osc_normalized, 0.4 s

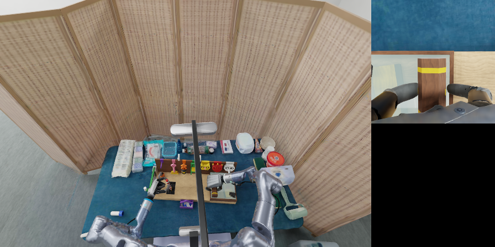R 375 -166 87, -27 -12 -96, 11 98 -15, 38, tips -13 96 123, -23 133 135, -28 81 85, -45 82 78, -63 85 73. L 388 124 184, 17 -98 6, 98 17 5, 12, tips -6 95 113, 14 113 144, 16 84 79, 34 90 74, 51 88 66. Camera -105 22 1252, 69 -2 -73, -5 -100 -2

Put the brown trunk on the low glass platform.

[0.006, -0.005, 0.002, 0.000, 0.000, 0.000, 0.12, -0.002, -0.004, 0.006, 0.000, 0.008, 0.001, 0.000, 0.000, 0.000, 0.000, 0.000, 0.000, 0.000, 0.000, 0.000, 0.000, 0.000, 0.000, 0.000, 0.000, 0.000, 1.00, 0.000, 0.000, 0.000, 0.000, 0.000, 0.000, 0.000, 0.000, 0.000, 0.000, 0.000, 0.000, 0.000, 0.000, 0.000]
